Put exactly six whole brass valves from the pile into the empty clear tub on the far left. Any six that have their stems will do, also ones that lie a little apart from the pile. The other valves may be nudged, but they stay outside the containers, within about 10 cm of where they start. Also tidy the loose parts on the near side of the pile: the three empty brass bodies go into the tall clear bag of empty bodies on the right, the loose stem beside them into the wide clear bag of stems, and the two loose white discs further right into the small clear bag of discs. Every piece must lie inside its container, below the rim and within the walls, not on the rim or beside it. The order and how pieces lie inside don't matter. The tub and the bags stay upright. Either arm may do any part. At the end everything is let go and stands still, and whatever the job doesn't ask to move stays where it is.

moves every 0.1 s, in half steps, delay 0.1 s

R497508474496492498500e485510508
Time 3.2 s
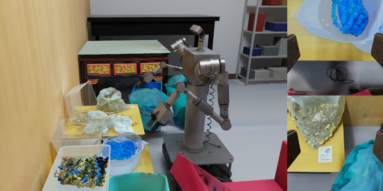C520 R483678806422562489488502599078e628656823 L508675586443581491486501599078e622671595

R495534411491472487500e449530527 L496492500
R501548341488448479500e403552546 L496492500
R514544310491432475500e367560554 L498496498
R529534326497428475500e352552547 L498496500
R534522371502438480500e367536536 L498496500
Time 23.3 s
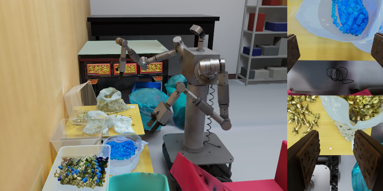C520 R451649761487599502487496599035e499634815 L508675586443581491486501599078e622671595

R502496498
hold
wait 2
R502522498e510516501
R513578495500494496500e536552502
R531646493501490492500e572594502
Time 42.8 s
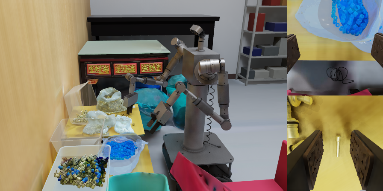C520 R468720744487599507552500586027e543669795 L508675586443581491486501599078e622671595

R500516504
R498514502
R498510500
R500506500
R500506500
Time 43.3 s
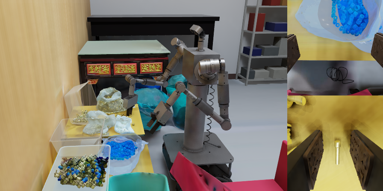C520 R467723744487599507553500585027e544669795 L508675586443581491486501599078e622671595

R500506500
R500506502
R500502500500500500473
R500500500500500500473
R500500500500500500492
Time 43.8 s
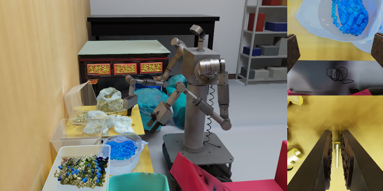C520 R467725745488599507553500585007e545669795 L508675586443581491486501599078e622671595

hold
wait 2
R500488500
R502476498
R502472496
R502484498
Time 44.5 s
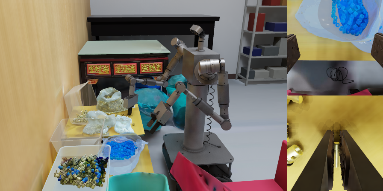C520 R468722745488599508553500585005e544669795 L508675586443581491486501599078e622671595

hold
hold
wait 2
R482490484500494504497e488494495
R439460447497480512497e454476475
R394420404496466520497e421454453
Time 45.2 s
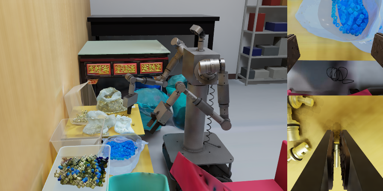C520 R465719742486599507550501586005e541667793 L508675586443581491486501599078e622671595

R372388378497458526497e402432435
R373368370499456528497e405420432
R401378389501464524497e424424440
R441418429500478516497e456450461
R477464469499492508497e484480484
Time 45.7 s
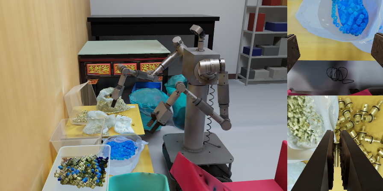C520 R436690713463593497516510598005e521652779 L508675586443581491486501599078e622671595

R496494496
hold
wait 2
R493506493500498500497e498496496
R476524475502492504497e497492488
R459542455503486510497e498488478
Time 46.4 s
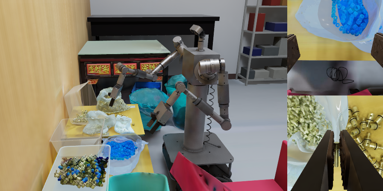C520 R433690710462592496513510599005e519649777 L508675586443581491486501599078e622671595

R450556440502482514497e501486470
R453566435502478516497e502484466
R460568437504476515497e503484468
R468562444504476515497e501482468
R481550456503480512497e503488476
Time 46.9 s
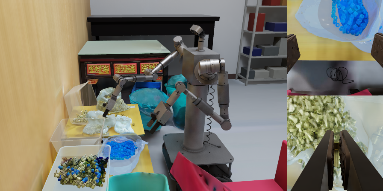C520 R421707695451587490492507599005e519645770 L508675586443581491486501599078e622671595

R491532475501488506497e501492486
R497512492e501496494
hold
hold
hold
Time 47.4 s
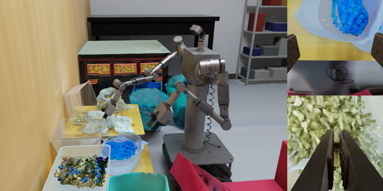C520 R419713690449585487485505599005e520643767 L508675586443581491486501599078e622671595

hold
R492508497
R486514497
R488512499
R494508499
R496508498
R498508498
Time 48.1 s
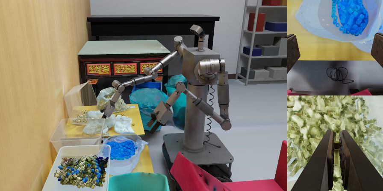C520 R417714689448584487484505599005e518641765 L508675586443581491486501599078e622671595

R498504500
R500504502500502500514
R500502502500502500508
hold
hold
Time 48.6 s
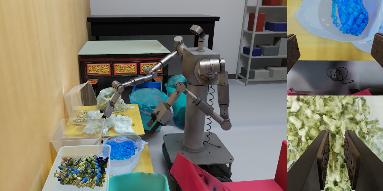C520 R416715689448584487485506599014e518640765 L508675586443581491486501599078e622671595

hold
hold
hold
hold
hold
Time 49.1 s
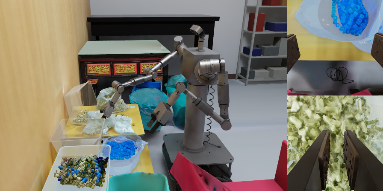C520 R416715689448584487485506599013e518640765 L508675586443581491486501599078e622671595

R502488500
R502476500
R502480500e511506495
R504480500500500500524e515508494
R508476501500500500524
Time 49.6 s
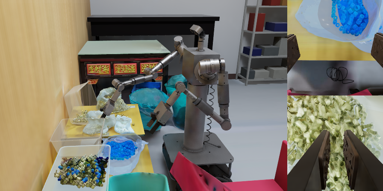C520 R416711689448584487485505599021e519641765 L508675586443581491486501599078e622671595

R508474499500498500507
R504484500
R502494500
hold
hold
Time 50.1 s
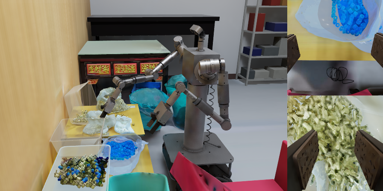C520 R417707690447584487484505599037e520643765 L508675586443581491486501599078e622671595

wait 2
R502496502e500500502
R509488509502494496500e501508508
R520474518505488492500e502514518
R531460525507482493500e505524529
R543452533507474491500e508530535
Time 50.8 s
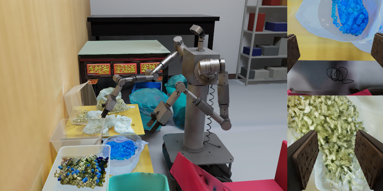C520 R421703692452586486478503597037e521645768 L508675586443581491486501599078e622671595

R560450537507468489500e512532539
R574448540507464489500e513534544
R582446541507458491500e515534546
R588450542507456493500e517532544
R590454540507460495500e518528540
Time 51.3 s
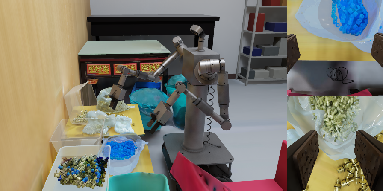C520 R440688702466592478445499583037e524653778 L508675586443581491486501599078e622671595

R581464537506464497500e516524534
R563474529504470498500e513518528
R538486518502484498500e508510517
R513498507e501504506
hold
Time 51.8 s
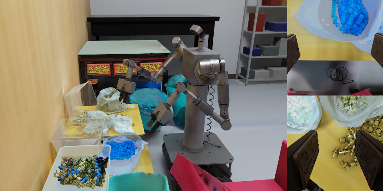C520 R456681709474593475426498567037e527658785 L508675586443581491486501599078e622671595

hold
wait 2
R510516497500494500500e512508501
R533558491502484498500e542526502
R562602486502472496500e576542502
R584626483500464496500e600550503
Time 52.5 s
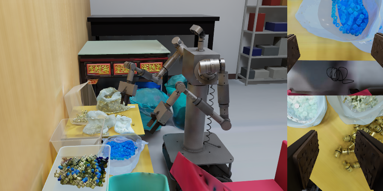C520 R461689708478594473419498559037e533662786 L508675586443581491486501599078e622671595

R592622482498466496500e606544501
R584600485498472498500e593532500
R555560490498482498500e561518498
R523522496498494498500e522506498
R504504498
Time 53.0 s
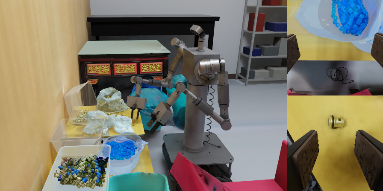C520 R481714705488594468407500537037e554671786 L508675586443581491486501599078e622671595

hold
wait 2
R499510494496500502500
R497520488492500503500
R497522488491500505500
R497516492494500503500
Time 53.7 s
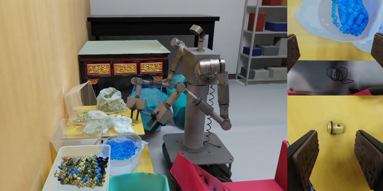C520 R479716703485592464407499537037e556671787 L508675586443581491486501599078e622671595

R499514494
R497516494
R497516494
R499514494e491500507
R499512494e491500509
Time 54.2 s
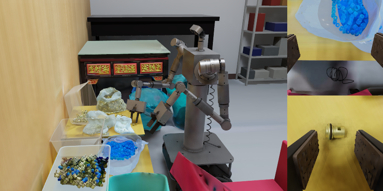C520 R479721701485591462407500537037e558672787 L508675586443581491486501599078e622671595

R496512496
R496510498
R498508498
R498508496
R498504498
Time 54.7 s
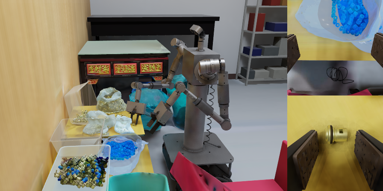C520 R478724700485591463407500537037e557672788 L508675586443581491486501599078e622671595

R500500500500500500463
R500500500500500500463
R500500500500500500480
R500500500500500500480
R500500500500500500480
R504490504
R503478510
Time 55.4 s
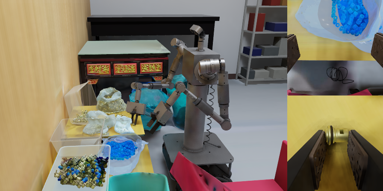C520 R478724700485591463407500537022e557672788 L508675586443581491486501599078e622671595

R503474510
R502486504
hold
hold
hold
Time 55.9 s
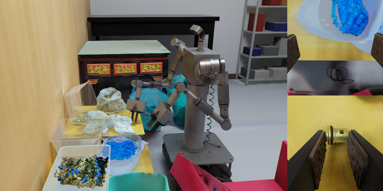C520 R479719701484591462407499536022e555671789 L508675586443581491486501599078e622671595

hold
R491496509502498498490e485498504
R466484535510494497490e444488516
R433462565519490494490e392472529
R404428588523488492490e355448535
R384388604525490493490e337422537
R386358607523494492490e343402536
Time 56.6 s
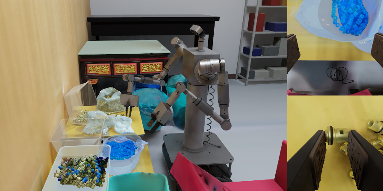C520 R464709717493597476405501530022e534664794 L508675586443581491486501599078e622671595

R403342596519496492490e364394530
R427356577513498493490e397404523
R457406548506500497490e442440516
R480460518e479476508
R496494504
